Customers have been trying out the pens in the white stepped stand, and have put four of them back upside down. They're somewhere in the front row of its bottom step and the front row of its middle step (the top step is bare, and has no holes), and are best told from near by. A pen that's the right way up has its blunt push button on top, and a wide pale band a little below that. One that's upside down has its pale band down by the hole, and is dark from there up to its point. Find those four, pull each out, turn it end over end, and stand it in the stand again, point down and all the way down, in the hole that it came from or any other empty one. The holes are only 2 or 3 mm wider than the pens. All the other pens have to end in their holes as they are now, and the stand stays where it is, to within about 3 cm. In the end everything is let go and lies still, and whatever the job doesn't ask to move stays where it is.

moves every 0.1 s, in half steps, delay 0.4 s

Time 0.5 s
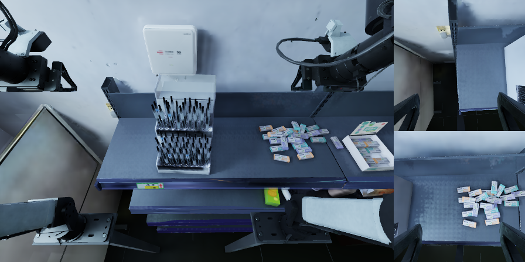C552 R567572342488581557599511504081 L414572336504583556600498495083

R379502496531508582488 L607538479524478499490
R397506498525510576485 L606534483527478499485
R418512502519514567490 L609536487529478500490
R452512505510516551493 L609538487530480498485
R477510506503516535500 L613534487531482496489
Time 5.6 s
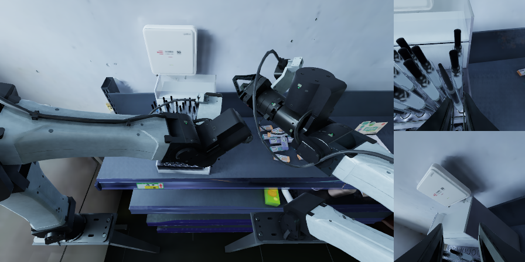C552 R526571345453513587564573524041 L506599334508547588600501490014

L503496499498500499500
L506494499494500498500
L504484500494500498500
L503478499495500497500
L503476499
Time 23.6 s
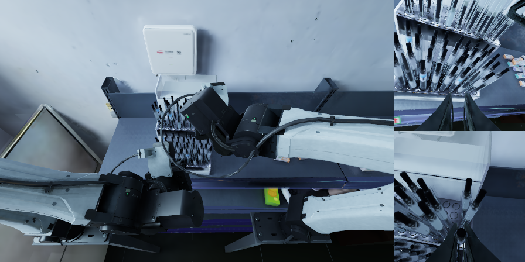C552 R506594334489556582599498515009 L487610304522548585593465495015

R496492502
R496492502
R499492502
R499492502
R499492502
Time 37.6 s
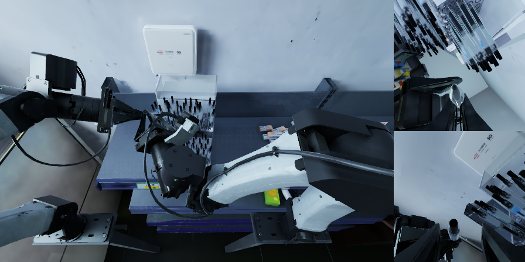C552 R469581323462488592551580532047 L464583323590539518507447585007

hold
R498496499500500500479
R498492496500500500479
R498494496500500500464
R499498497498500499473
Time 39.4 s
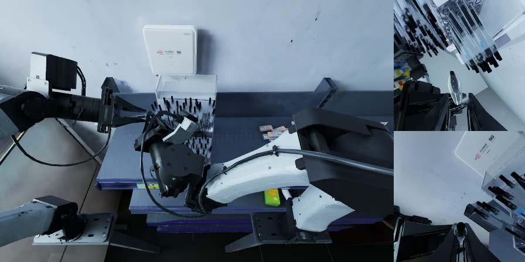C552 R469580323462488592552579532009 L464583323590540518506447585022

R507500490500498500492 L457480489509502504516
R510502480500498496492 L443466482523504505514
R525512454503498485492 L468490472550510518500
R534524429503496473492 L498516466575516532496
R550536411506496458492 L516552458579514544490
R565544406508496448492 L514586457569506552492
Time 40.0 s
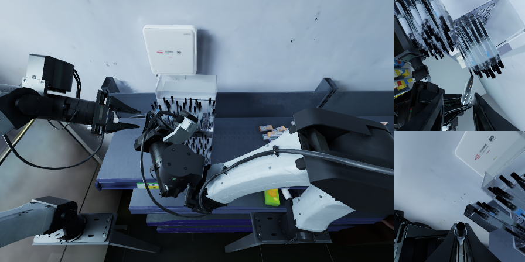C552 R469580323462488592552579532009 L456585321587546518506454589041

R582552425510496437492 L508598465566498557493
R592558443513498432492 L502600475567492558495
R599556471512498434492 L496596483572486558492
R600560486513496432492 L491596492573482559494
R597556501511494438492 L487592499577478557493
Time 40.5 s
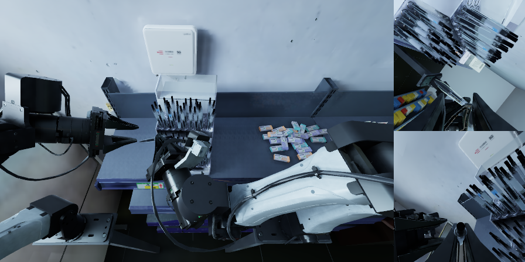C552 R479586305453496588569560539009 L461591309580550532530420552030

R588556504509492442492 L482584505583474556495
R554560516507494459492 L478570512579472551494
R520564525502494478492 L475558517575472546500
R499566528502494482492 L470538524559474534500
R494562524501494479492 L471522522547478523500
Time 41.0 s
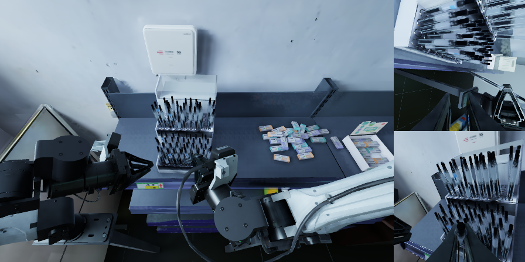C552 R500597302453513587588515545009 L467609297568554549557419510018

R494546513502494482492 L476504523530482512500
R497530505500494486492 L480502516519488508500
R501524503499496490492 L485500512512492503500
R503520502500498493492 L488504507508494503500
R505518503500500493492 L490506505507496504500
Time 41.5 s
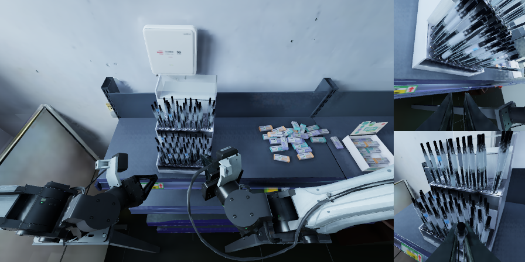C552 R502605306452515586588509547009 L467618297552548571573433491015

R505518503500500493492 L491506503505498503500
R503514502499500494492 L493506503
R503512502 L496502502
R502506501
R502504501
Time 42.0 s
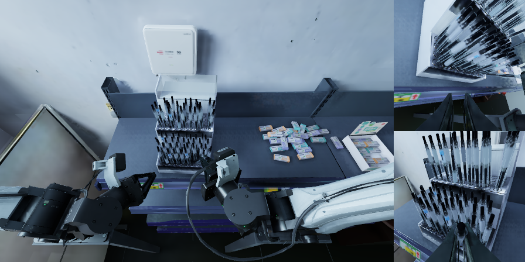C552 R502606306451516585587507549009 L465618298550545574574433491015

hold
hold
hold
hold
hold
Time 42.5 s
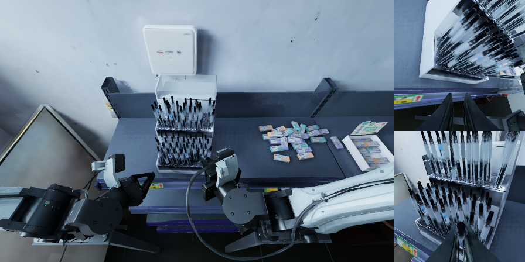C552 R502608306451517585587505549009 L465618298549545575575434491015

R495502504502502501492
R490504508502504501492
R490508508
R494504506
R494504506
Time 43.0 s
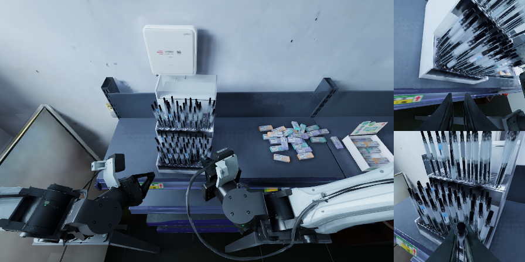C552 R502608307451517585587506549009 L465618298549544575575434490015

R494510506
R495516504
R496516502
R497508501
R498504499
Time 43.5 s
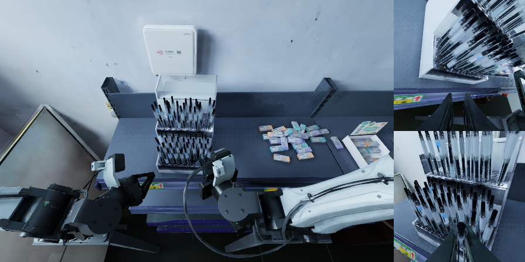C552 R501610308453517586588507547009 L465618298549544575575434490015

hold
hold
hold
hold
hold
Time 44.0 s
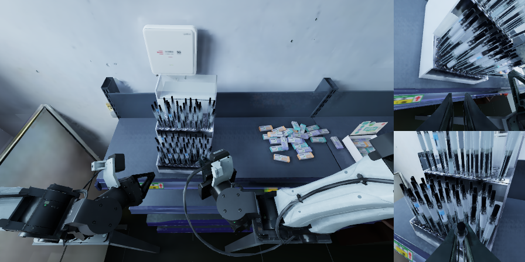C552 R501612309453517587588506547009 L465618298549544575575434490015

hold
R486488496502506501492
R475478491501514503492
R469476492501526498492
R470476495499534497492
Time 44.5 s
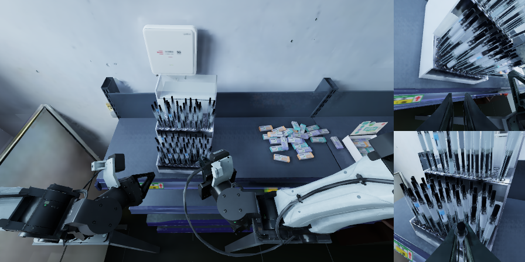C552 R501612309453517587588505547009 L465618298549544575575434490015

R473476504494540501492
R479476515491542506492
R481480519483540515492
R479484517476536523492
R485478524468530534492
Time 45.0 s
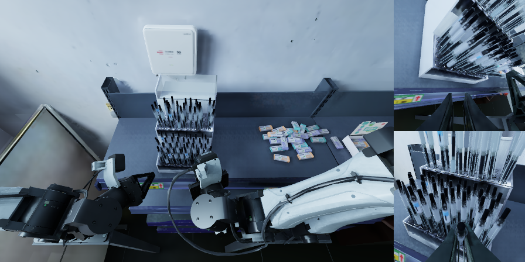C552 R496612308469523592593490534009 L465618298549545575575434490015

R489474528465524539492
R490478530465514532492
R490480527467508526492
R487480520475504520492
R485482516480502516492
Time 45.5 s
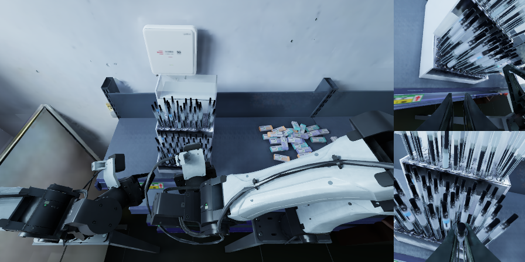C552 R495612312489539591598489517009 L465618298549545575575434490015

R493496507488500507492
R501508503494500498492
hold
hold
hold
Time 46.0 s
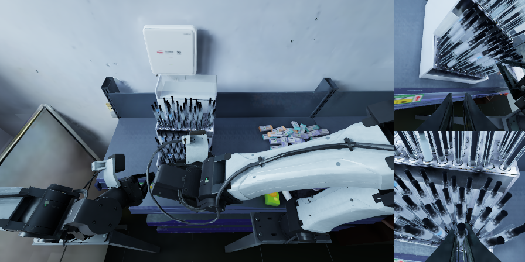C552 R496615316490555583599498513009 L465618298549545575575434490015

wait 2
R499496502
R499496502
R499496502
R499494502
R499494502
R499494502
R497494501
R497494501
R497494501
R497494501
R497494501
R497494501
R499496502
R499496502
hold
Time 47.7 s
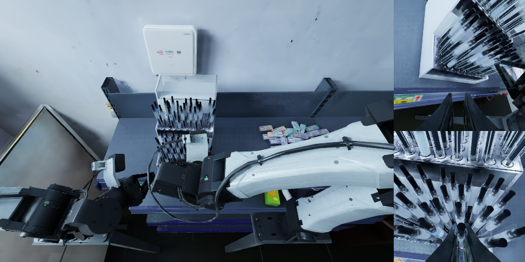C552 R496616316491556582599497513009 L465618298549545575575434490015

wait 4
R508520498499500494506
R518542498498500489500
R518540498498500489514
R521538497499500487509
R519528496499500490500
R518526498498500492500
R518526498498500492500
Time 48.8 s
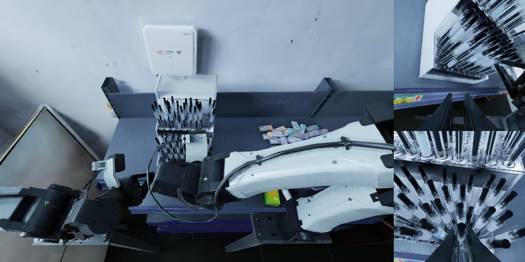C552 R496617316491556582599497513012 L465618298549545575575434490015

R517526496497500491500
R514520497498500492500
R498490484502500504500 L504494505503498507500
R486460470506498513500 L510486511505498510500
R502450456510498521500 L524462525513498528500
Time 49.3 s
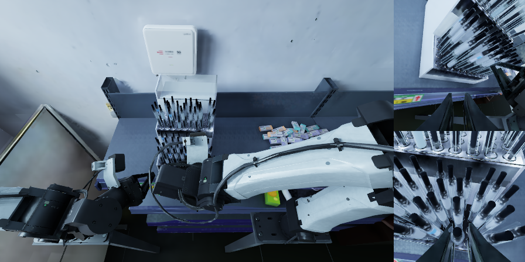C552 R497619316492556582599494513018 L465618298549545575575434490015

R514440445514498530500 L539432539519498536500
R521410471520500558500 L555410552527498551500
R524392496522500576500 L556402560532500561500
R532384528526500581513 L559408579536500566500
R546390544532498568513 L556416594539498568500
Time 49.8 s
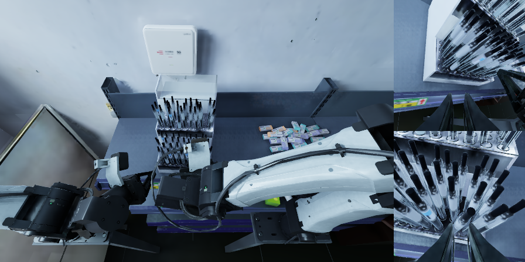C552 R499616310490554584599494516018 L467616301542547578583445489015

R554418549531498544513 L545438603535498561500
R551438547529496526507 L537452605528500552500
R531462530522492510506 L521464585519502536500
R514478516514488500500 L516472563513504525500
R496492502508486495500 L512478534506504516500
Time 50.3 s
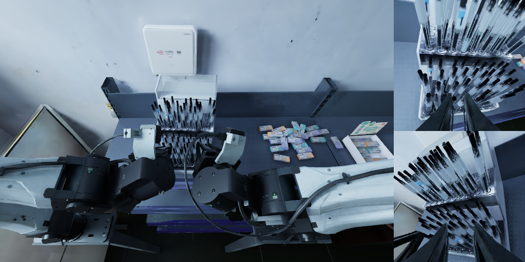C552 R505594315465523591582554518034 L479603317521545587597483485015

R489494498503488495500 L512482518503504509500
R489496495502490497500 L513484509
R491496496500492500500 L512484510
R491496496500492500500 L512484510
R491496496500492500500 L512484510
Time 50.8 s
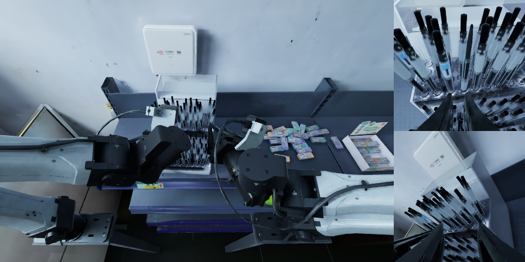C552 R510589320465511593579557523039 L481601328514541590599500484015

R493496496502494501500 L510486507
R497496498 L505492503
L503496502
hold
hold
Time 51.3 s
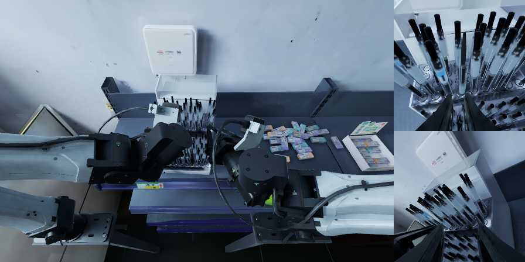C552 R509589319462511592579556525039 L482599329515541590599501483015

hold
hold
L501500506
L504500512
L503500509
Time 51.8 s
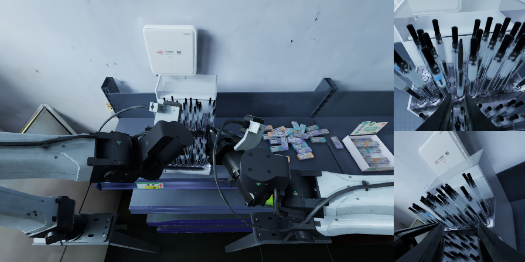C552 R509589319461511591578556527039 L482599329515541590599501483015

L502502504
L503500509
L504502517
L505502522
L505504522
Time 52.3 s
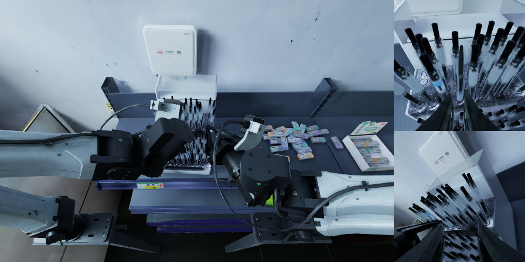C552 R509589319461511592578556527039 L483599331515541590599501484015

L505502515
L504502505
hold
hold
hold
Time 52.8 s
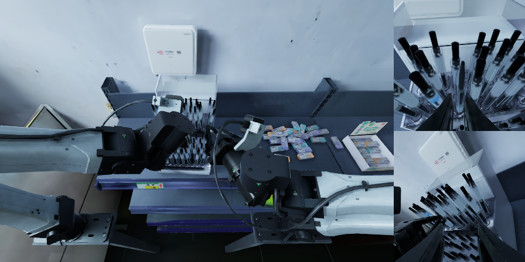C552 R509589319461511592578556527039 L483598335514540590599500485015

hold
L501502498500502500491
L500500500500500500491
hold
hold
L497488498501500498500
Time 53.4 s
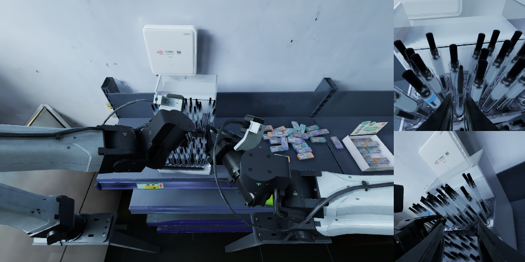C552 R509589319461511592578556527039 L483599335515541590599501484012

L495476497502500497500
L495466497
L495458497
L497452498503500495500
L497454498503500495500
L498472499
L500490500501500498500
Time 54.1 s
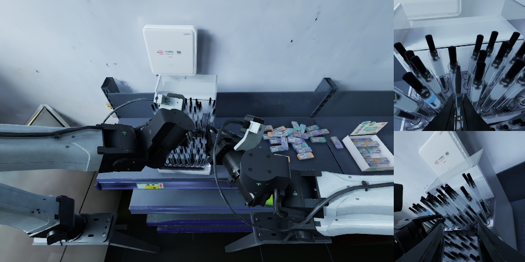C552 R509589319461511592578556527039 L483597335515541590599501483008

L498496499
L498494499
L498494499
L498494499
L498496499
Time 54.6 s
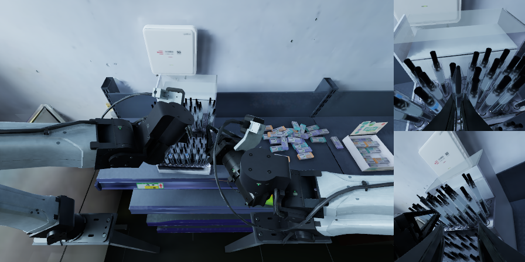C552 R509589319461511592578556527039 L484594335515541590599501483008

L498494499
L498494499
L498494499
L498496499
L498496499
L498496499
L498496499
L498496499
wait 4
L500490500
L500478500
L502466501
L501458503
L501458503
L501458503
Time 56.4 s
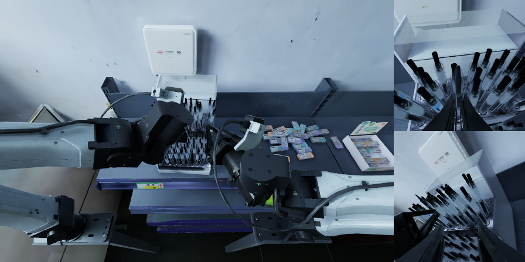C552 R509589319461511592578556526039 L483593335515541590599501483008

L500466488
L501472477
L496468459492496487500
L494460446483492475500
L488458464463484443500
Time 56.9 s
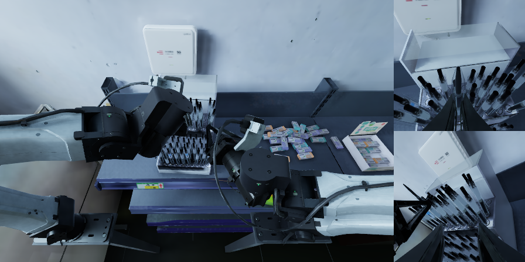C552 R509589319461511592578556526039 L483585335515542590598502483008

L486464484446476418500
L487480494430476405500
L491492496421476401500
L496498488415480402500
L502500482413484403500
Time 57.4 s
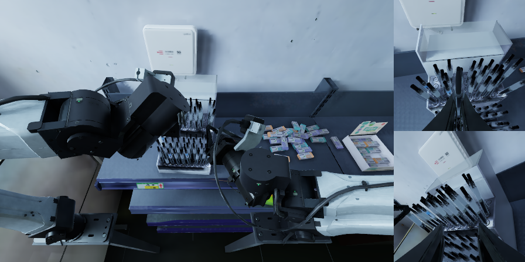C552 R509589319461511592578556526039 L479578327518553583598486488008

R489492498501500503500 L505496477411488402500
R479486496503500507500 L506492476412490400500
R446470491507502514500 L507490471409492401500
R420458487510502518500 L506494468409494401500
R393442478515504521506 L510502466414498409500
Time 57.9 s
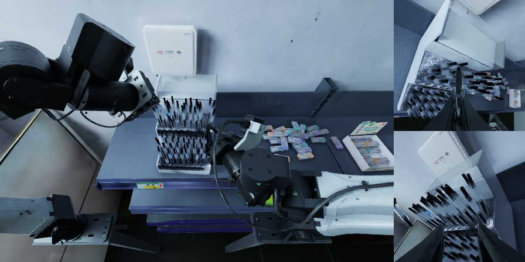C552 R509588319461510592578557526039 L471575330538569562576439522008

R378426476519506526506 L511506464417500415500
R375422483518508524505 L513504465433504435500
R375432491518508516500 L511504469446506451500
R402446522515506507500 L512506474463508469500
R422462550509502497500 L510510480474508481500
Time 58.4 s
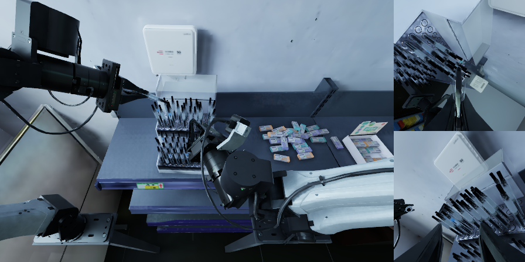C552 R493579318464494593563572530045 L466571331574556538522427565008

R447470552505498496500 L509514487483506489500
R459470545504494500500 L505518492485504493500
R464478519504490505500 L504520493489504495500
R474480511503492507500 L507522490488506497500
R477480506503492507500 L508520488489506498500
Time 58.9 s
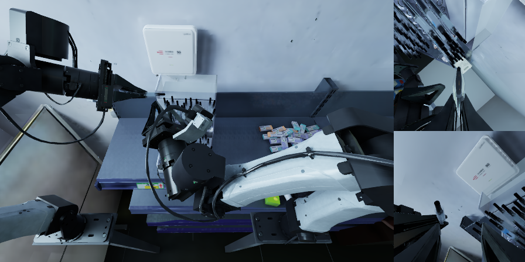C552 R477571324472485595561573530047 L467569328584547528510437577008

R481476507503494507500 L508516488492506497500
R484476506503496507500 L507514490492506497500
R484478506503496507500 L506506494
R482490498502494504500 L502498504
R486500496 L500500507
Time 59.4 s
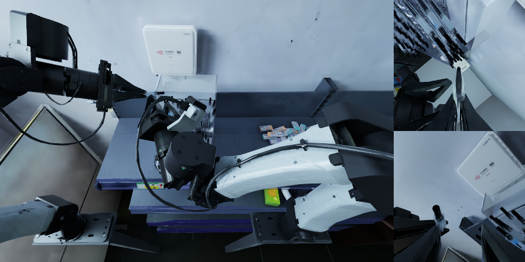C552 R474571326469485594562572532047 L466571328585546527508439579008

R491502496 L500498507
R495500497 L498496506
L498496506
L497496508
L497496508
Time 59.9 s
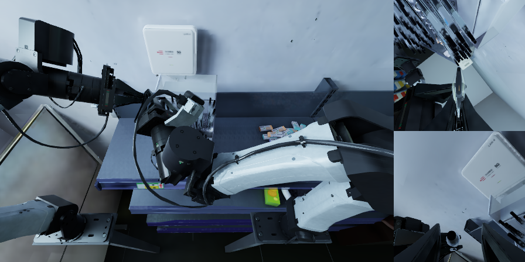C552 R473568327469483593559574533047 L467572327586546523510442581008

L498496506
L498494503
L499492502
L499492502
L499492502
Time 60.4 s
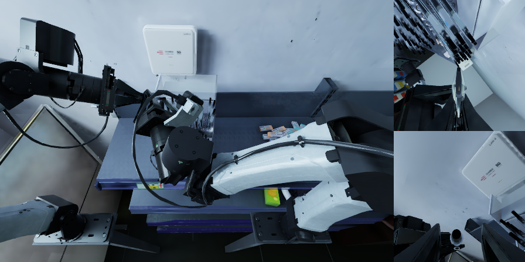C552 R473568327468483593559574533047 L467572327586546523510442581008

L500494500
hold
hold
hold
R500498500500500500479
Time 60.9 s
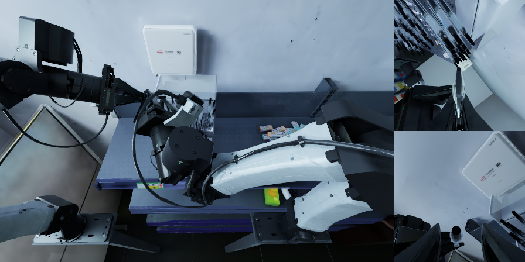C552 R473568327468483593559574533047 L467572328585546524509441580008

R498496499500500500479
R498496499500500500464
R500498500500500500473
R502504501499502497492
R502504501499502497492
R502504501499502497492
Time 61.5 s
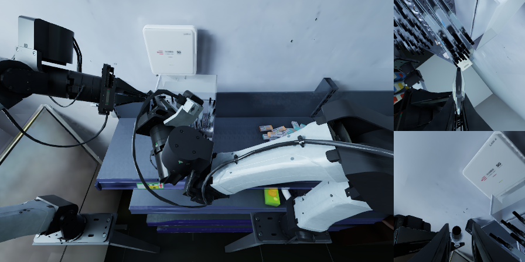C552 R472567327468482593558574534018 L467572328585546524509441580008

R503504502
R502504501
R502504501 L500500500500500500516
L500500500500500500516
L500500500500500500509
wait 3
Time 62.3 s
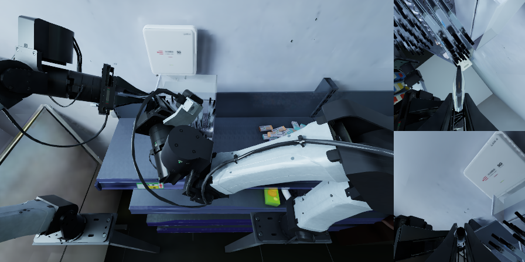C552 R472567327469483593558574533009 L467572328585546524509441580022

L489494495500500500507
L477488492500500500507
R508504495500498493492 L457484482510502507515
R515506491500498486492 L444482476523506512512
R538510482501494469492 L466514468545512529500
R561504473501490458492 L493546467566518545496
R573500471504484443492 L506584466572518558491
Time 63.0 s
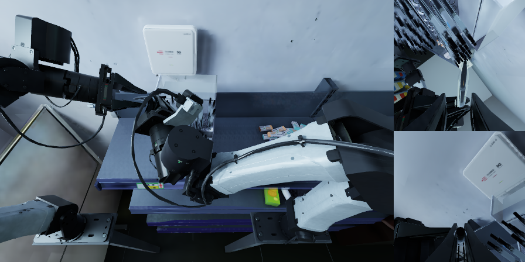C552 R472568327469483593559574533009 L465572326584548524509443582032

R572502473506478432492 L503614473568510568493
R563510484505474422492 L496624483569504573493
R555516493504474419492 L490624489572500577495
R532528513506480442492 L484620495574496577492
R509532527506484466492 L478616500579492577495
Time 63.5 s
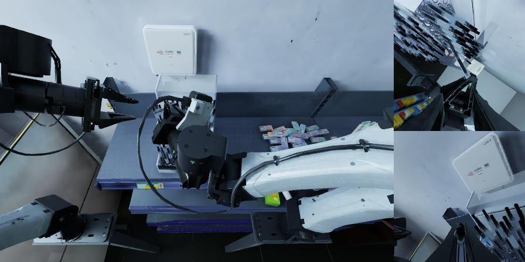C552 R482574324462498592581548534009 L463574317578553533529423556034

R494540527503488481492 L475612503581490577493
R492546523500490488492 L471606505584490576495
R494534513500492493492 L468592508580488571494
R498520506 L467580510576488566500
R502508501 L467562514561486554500
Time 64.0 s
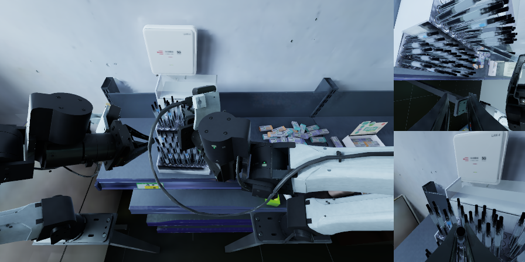C552 R490580326454517587589508545009 L469595306560560553567426509021

R505506503 L465544518548488540500
R505506503 L466524519533488526500
R507506504 L471516515523492520500
R506506502 L476516511515494517500
R504504500 L478520508512496515500
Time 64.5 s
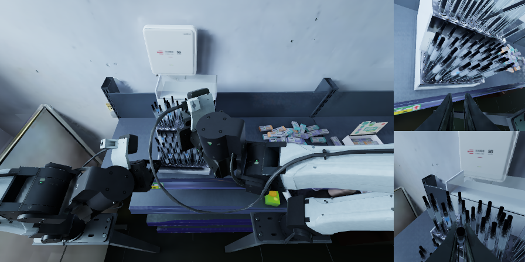C552 R488583327452519585587504549009 L470609303542552574586452484015

L480522506508496513500
L481522504508496513500
R502496501 L486518503505498510500
R502496501 L491510503505498508500
L494506501
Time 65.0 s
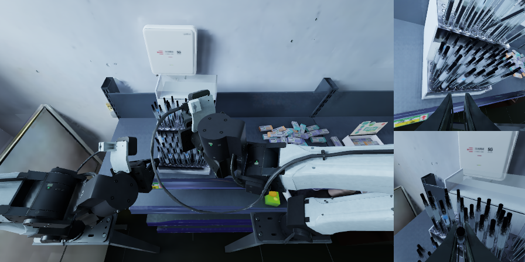C552 R489584327452519585587504548009 L468609305539548579588456483015

hold
hold
hold
hold
hold
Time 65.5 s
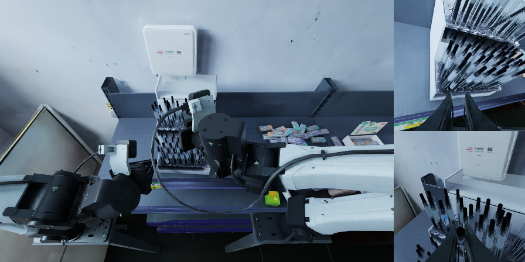C552 R489584328452519586587504548009 L466611305535547581591462483015

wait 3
R497508505
R495514508
R493526510
R492538509
R492540505497500493492
R493538503499500494492
R494530501
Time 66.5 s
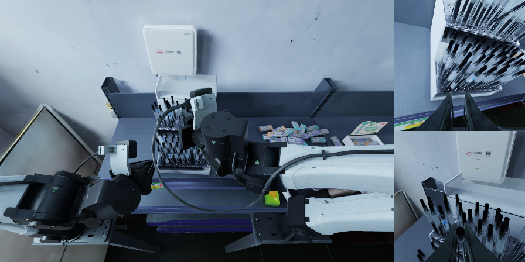C552 R489583329452516586587507548009 L466611305535547581591462483015

R494526501497500493492
R496520500497500493492
R497518501499500494492
R496518500499500494492
R496518500497500493492
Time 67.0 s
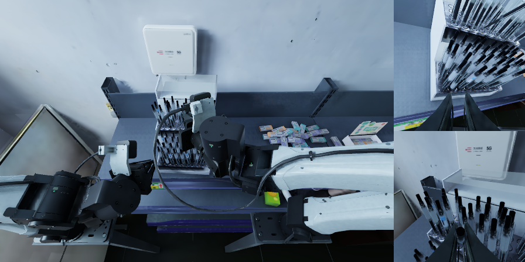C552 R488587329452516586587508548009 L466611305535547581591462483015

R497514501
R497508501
R500504500
R500504500
hold
